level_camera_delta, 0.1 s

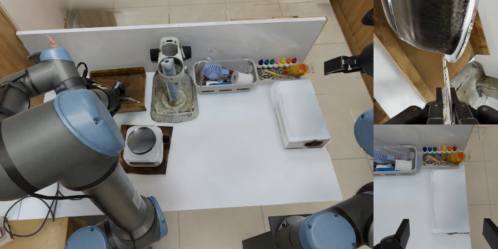R 387 554 423, -4 89 44, 100 2 5, 87. L -235 847 531, 25 78 57, 37 -62 69, 10. Camera 954, -1 90 44, 100 1 0

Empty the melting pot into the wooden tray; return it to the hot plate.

L503509506484500509490
